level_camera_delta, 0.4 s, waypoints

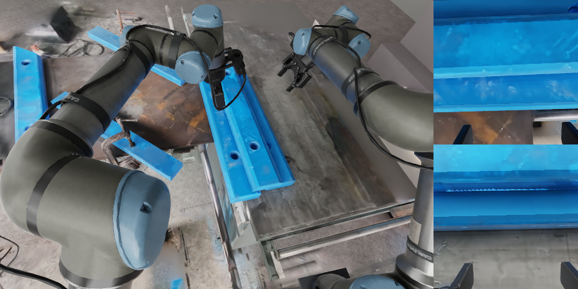R 336 655 745, -45 89 -11, -24 0 97, 87. L 60 617 589, 20 98 4, 23 0 -97, 87. Camera 799, 8 84 54, 100 -9 0

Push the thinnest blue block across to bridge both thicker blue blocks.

R500500500500500500501 L500495500501500500501
